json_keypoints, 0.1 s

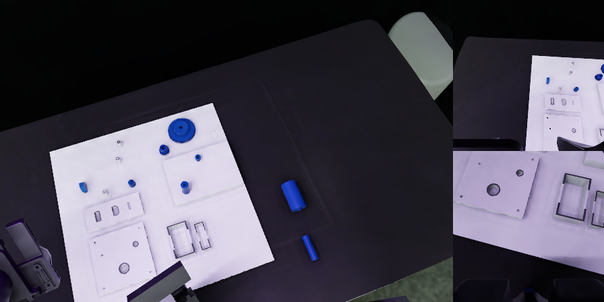R 189 74 28, 50 10 -86, 19 -98 -1, 9. L 340 252 216, 74 1 -68, 1 -100 0, 74. Camera 157 10 761, 39 -16 -91, -40 -92 -1
{"right": {"points": [128.2, 62.0, 130.7, 186.0, 88.3, 27.8, 191.4, 59.7, 27.7]}, "left": {"points": [252.1, 251.1, 296.9, 340.8, 204.8, 215.7, 340.1, 298.8, 215.8]}}

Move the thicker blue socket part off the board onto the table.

{"right": {"points": [127.1, 62.4, 128.8, 185.8, 84.4, 26.0, 189.5, 64.8, 25.9]}, "left": {"points": [252.2, 251.0, 297.0, 340.8, 204.8, 215.6, 340.1, 298.8, 215.7]}}
